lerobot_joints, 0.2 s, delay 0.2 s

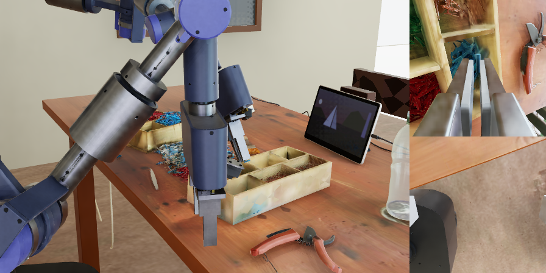R joints 119 -68 -67 -105 13 139 -4, 425 -480 111, 3 1 -100, -2 -100 -1, 90. L joints 9 101 6 -50 -73 50 -107, 551 -204 110, 28 -44 -85, 32 -80 51, 4. Camera 312 -1129 452, 16 94 -30, 99 -17 1
{"right_j1.pos": 119.2, "right_j2.pos": -68.4, "right_j3.pos": -66.8, "right_j4.pos": -105.3, "right_j5.pos": 13.1, "right_j6.pos": 138.6, "right_j7.pos": -4.2, "right_grip.pos": 99, "left_j1.pos": 9.3, "left_j2.pos": 101.2, "left_j3.pos": 6.1, "left_j4.pos": -49.9, "left_j5.pos": -72.6, "left_j6.pos": 50.0, "left_j7.pos": -107.2, "left_grip.pos": 5}

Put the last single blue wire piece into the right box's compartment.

{"right_j1.pos": 119.2, "right_j2.pos": -68.6, "right_j3.pos": -67.0, "right_j4.pos": -105.4, "right_j5.pos": 13.0, "right_j6.pos": 138.6, "right_j7.pos": -4.0, "right_grip.pos": 99, "left_j1.pos": 7.4, "left_j2.pos": 102.8, "left_j3.pos": 12.9, "left_j4.pos": -50.9, "left_j5.pos": -76.8, "left_j6.pos": 43.9, "left_j7.pos": -117.1, "left_grip.pos": 0}
